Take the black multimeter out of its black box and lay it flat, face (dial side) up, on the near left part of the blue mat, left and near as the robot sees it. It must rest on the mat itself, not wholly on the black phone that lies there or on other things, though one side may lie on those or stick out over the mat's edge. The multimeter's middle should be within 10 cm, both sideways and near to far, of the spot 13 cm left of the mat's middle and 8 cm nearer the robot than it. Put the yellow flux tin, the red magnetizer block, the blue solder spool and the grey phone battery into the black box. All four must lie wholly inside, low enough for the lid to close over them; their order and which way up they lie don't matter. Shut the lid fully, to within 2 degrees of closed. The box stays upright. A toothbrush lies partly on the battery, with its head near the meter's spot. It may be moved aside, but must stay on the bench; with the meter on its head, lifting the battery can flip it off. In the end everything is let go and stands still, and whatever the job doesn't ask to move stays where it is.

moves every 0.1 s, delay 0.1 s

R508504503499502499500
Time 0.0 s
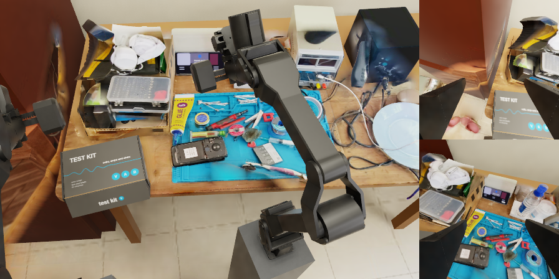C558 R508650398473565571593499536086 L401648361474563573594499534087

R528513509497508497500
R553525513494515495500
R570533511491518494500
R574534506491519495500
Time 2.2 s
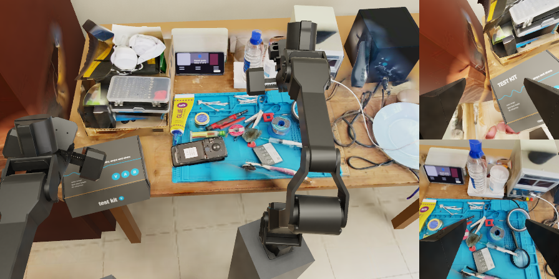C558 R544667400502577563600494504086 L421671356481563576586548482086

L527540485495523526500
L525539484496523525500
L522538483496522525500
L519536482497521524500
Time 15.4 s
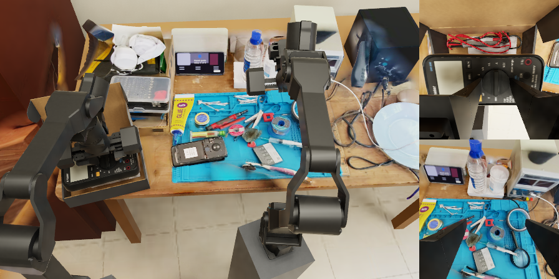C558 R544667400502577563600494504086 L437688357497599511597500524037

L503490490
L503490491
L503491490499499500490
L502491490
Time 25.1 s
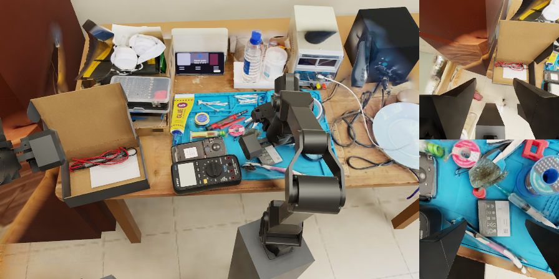C558 R540708376493598517593500537086 L412639332478579558594500535055

R500503501500500500488
R500506502501500500488
R500509502
R500511501
R500512500
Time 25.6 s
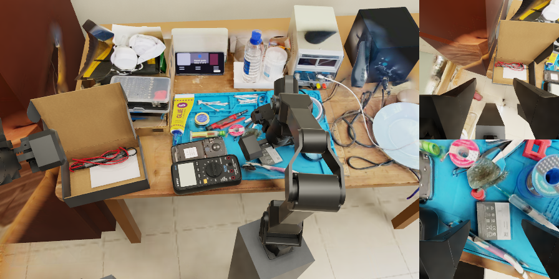C558 R540711376493598518593500537075 L412639332478579558594500535055

R500512499
R500509500
R500507500
R499503500500500500460
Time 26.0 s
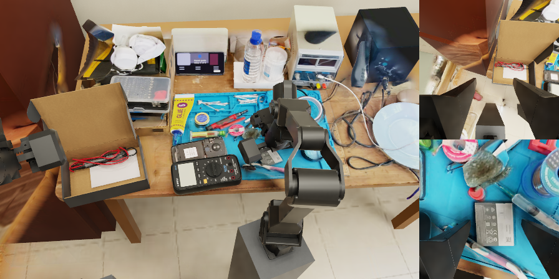C558 R540714376493598518593500537074 L412639332478579558594500535055

R500501500500500500460
R500501499500500500460
R500501499500500500460
R500501499499500500460
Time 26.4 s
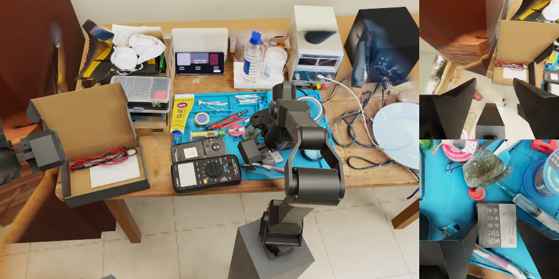C558 R540714376493598519593500538051 L412639332478579558594500535055

R500500500499500500460
R500498500506500503490
R500495501513500506490
R500494501516500507490
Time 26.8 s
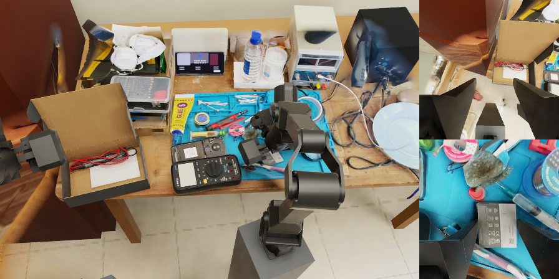C558 R540714376489596527593500537051 L412639332478579558594500535055

R500493500516500507490
R498494504511500504490
R496495508505499502490
R497497506
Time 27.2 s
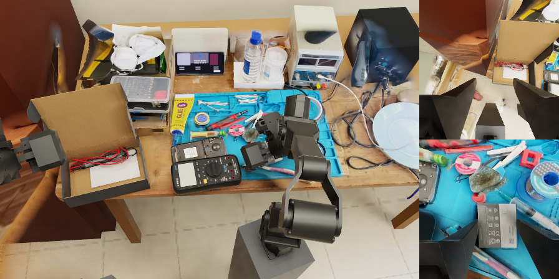C558 R539712378484590541593499538051 L412639332478579557594500535055

R498496506
R497495507
R497491506
R498489503
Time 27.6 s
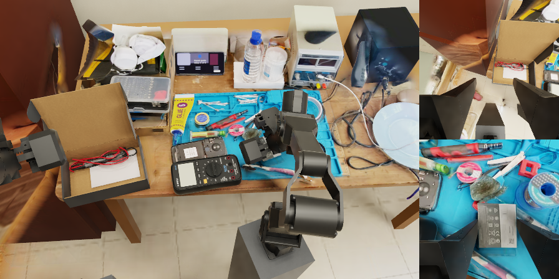C558 R538710380483590541592500538051 L412639332478579557594500535055

R500488501
R500487501
R500487501
R499487501
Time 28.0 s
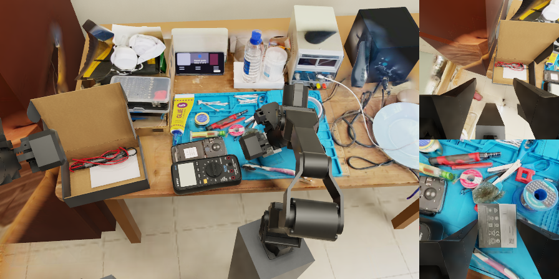C558 R538705381483590541592500538051 L412639332478579557594500535055

R500492501
R500497501
hold
hold
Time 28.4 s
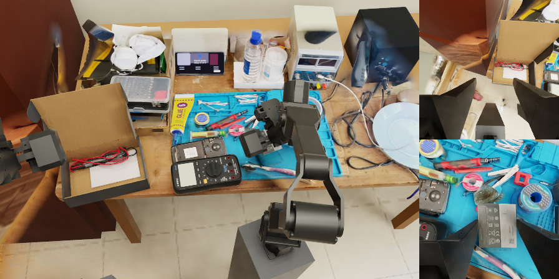C558 R538703381483590541592500538051 L412639332478579557594500535055

hold
R498499500
R493497502499500501490
R485497503496500501490
R477495503494499501490
R469494503492499501490
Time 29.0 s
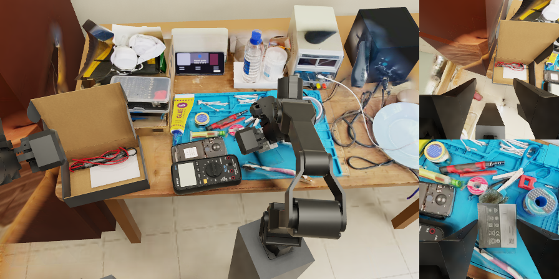C558 R533702382482591537592502539051 L412639332478579557594500535055

R462493501491499501490
R456491499490499500490
R452491496489498498490
R448491492490498497490
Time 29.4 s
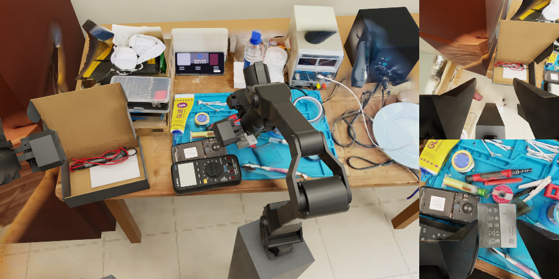C558 R516699382482595524591507540051 L412639332479579557594500535055

R445491487491498495490
R443491482492498494490
R444491476493499493490
R446492471495499492490
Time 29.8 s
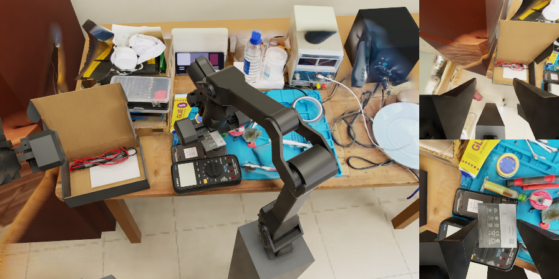C558 R494695376489599512591505542051 L412639332479579557594500535055

R449493468497498492490
R453494466498498492490
R459494464499499493490
R465495464501499493490
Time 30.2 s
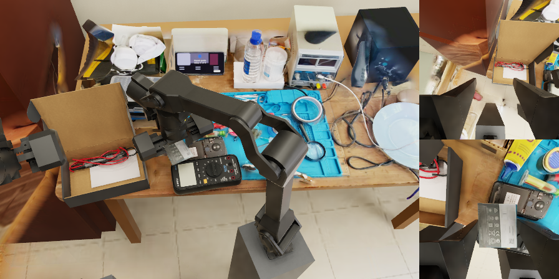C558 R474693364500600508590496544051 L412639332479579557594500535055

R471496467502498494490
R478497473502498496490
R485498480501499497490
R491499488
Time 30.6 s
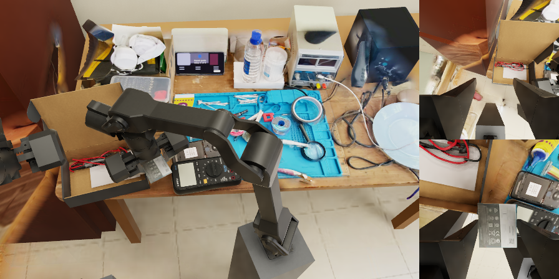C558 R464692353507599511588489546051 L412639332479579557594500535055

R497499495
hold
hold
hold
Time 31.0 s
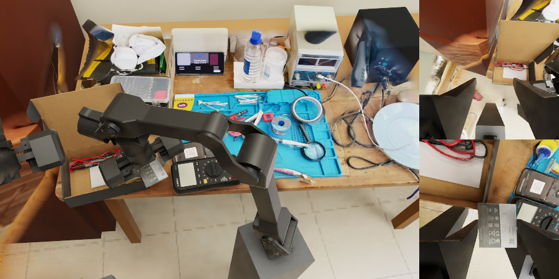C558 R463692352507599511588489545051 L412639332478579557594500535055

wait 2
R485503505502504503490
R454509515505512510490
R431515523506519515490
R441514520504516514490
R472508509502507507490
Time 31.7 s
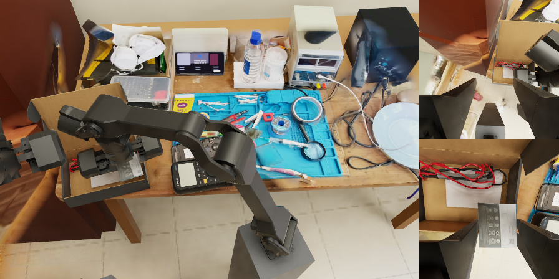C558 R443697359495598518596500527051 L412639332478579557594500535055

R494501502
hold
hold
hold
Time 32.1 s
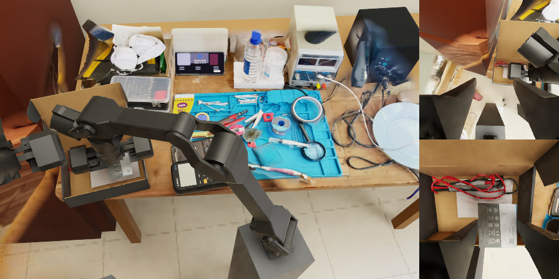C558 R442697360494598518596501526051 L412639332478579557594500535055

hold
R500505500
R500512500
R500514500
R499513500
R500514501
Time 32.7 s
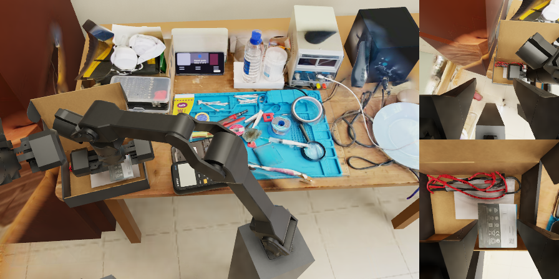C558 R441702360494598518596501526051 L412639332478579557594500535055

R500515500
R500515500
R500514500
R500513500
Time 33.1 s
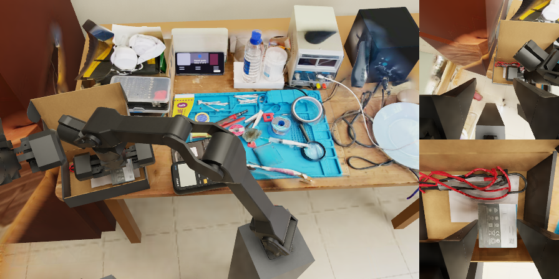C558 R441707360494598518596501526051 L412639332478579557594500535055

R500514501
R500510500
R500508500
R500504500500501500516
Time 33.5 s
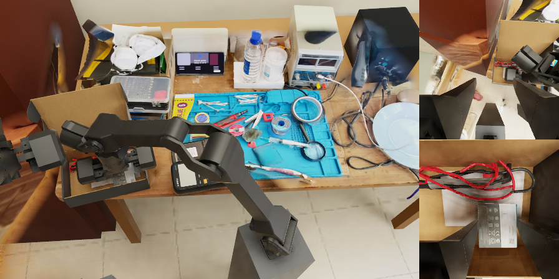C558 R441711360494598518596501526051 L412639332478579557594500535055

R501502500500501500516
R501501500500500499516
hold
hold
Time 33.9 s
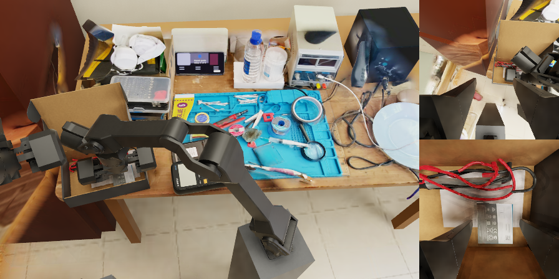C558 R441711360494598519597501526067 L412639332478579557594500535055

hold
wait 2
R500494500
R501489500
R501486500
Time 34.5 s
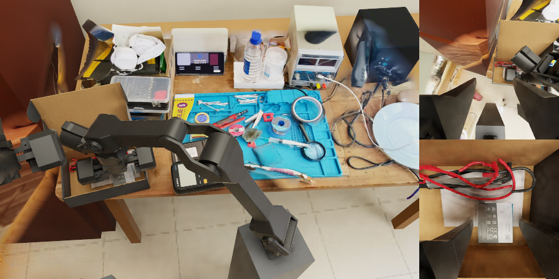C558 R441710360495598518597500526067 L412639332478579557594500535055

R500485500
R500485500
R500485500
R500485501
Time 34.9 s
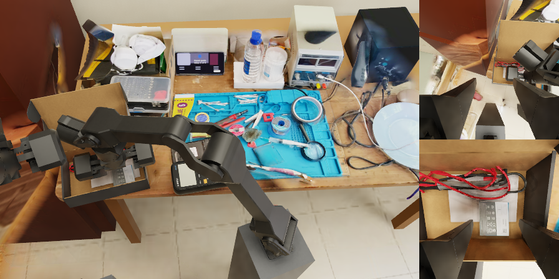C558 R441704360495598518597500526067 L412639332478579557594500535055

R500485500
R501486500
R501486500
R500491500
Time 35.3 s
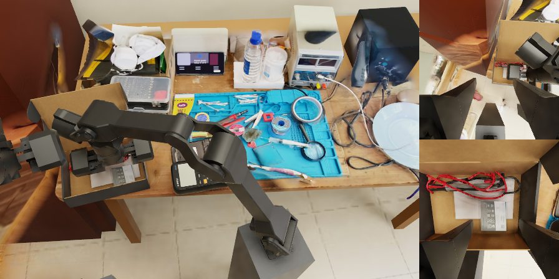C558 R442699360495598518597500526067 L412639332478579557594500535055

R500497500
hold
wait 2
R507497499500498499500
R523491493499494497500
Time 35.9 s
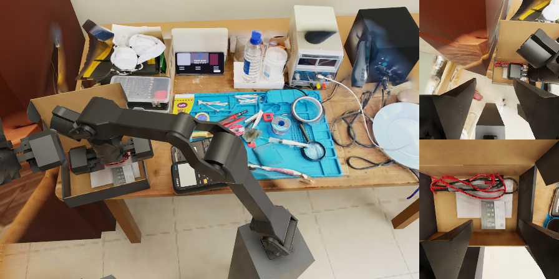C558 R442698359495598518596500527067 L412639332478579557594500535055

R542486487498489494500
R553483483498486492500
R551487484498487493500
R535493489498491495500
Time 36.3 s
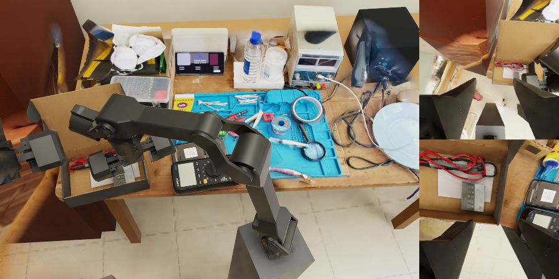C558 R460691353500599515590493542067 L412639332478579557594500535055

R515497495499496498500
R504499499
hold
hold
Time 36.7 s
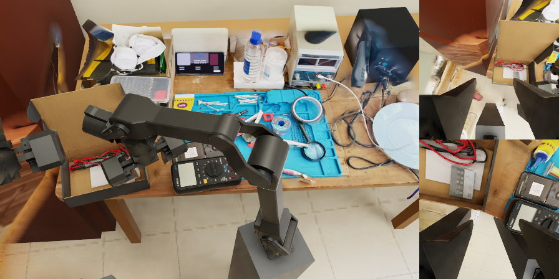C558 R464690352501599514589492546067 L412639332478579557594500535055

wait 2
R501501502
R504502510500502501500
R508503521500504502500
R514505531500506503500
R521507538501507503500
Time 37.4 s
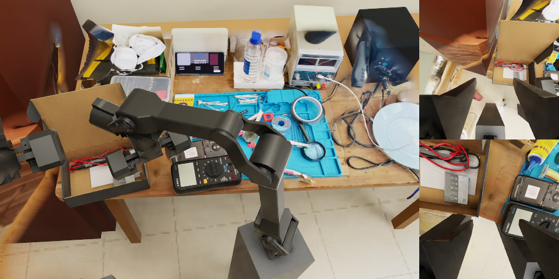C558 R468691359500599514591494541067 L412639332478579557594500535055

R528509544501509503500
R535510548502510504500
R542510550503510504500
R550510550504511504500
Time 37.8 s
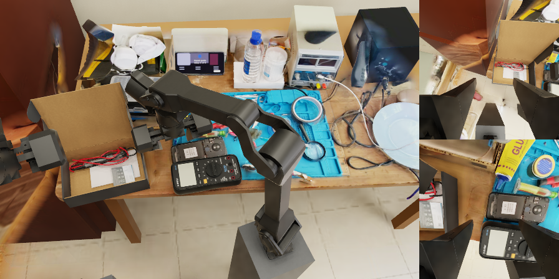C558 R481695377497599517596499528067 L412639332478579557594500535055

R557510547504512504500
R563511543505512503500
R566511537506512502500
R569510531506512502500
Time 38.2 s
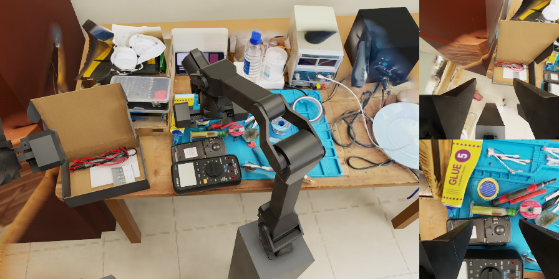C558 R510700395496597525600502509067 L412639332478579557594500535055

R569510523506511501500
R567508516506511500500
R562507510506510499500
R557507505505509499500
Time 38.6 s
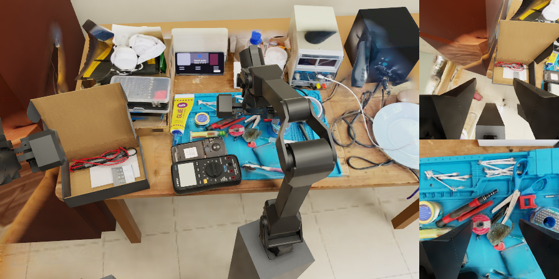C558 R534703400500594533600502496067 L412639332478579557594500535055

R549506501504508499500
R540505498503506498500
R529503497503505499500
R517502498502503499500
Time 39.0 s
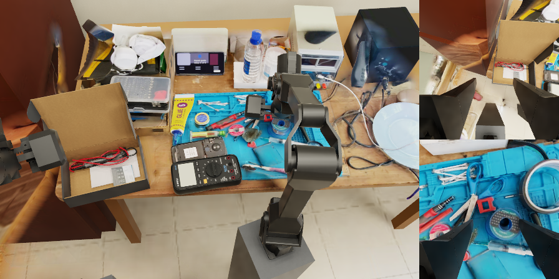C558 R550705399505593537599500487067 L412639332478579557594500535055

R506501499
hold
hold
hold
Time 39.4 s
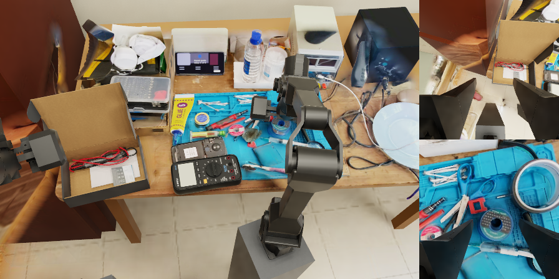C558 R551705399505592538599500486067 L412639332478579557594500535055

hold
R501505500
R501511501
R501509500
R500509500
R501510500
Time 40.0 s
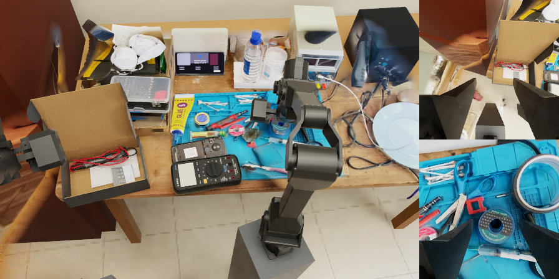C558 R552708399506592538599500486067 L412639332478579557594500535055

R500509500
R500506500
R500506501
R500505500499500500460
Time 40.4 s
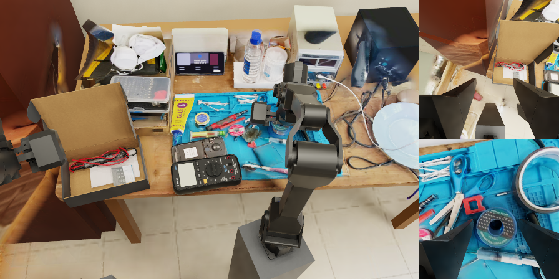C558 R552711399506592538599500486067 L412639332478579557594500535055

R500502500499500500460
R500500500500500500460
R500500500500500500460
R500500500500500500460
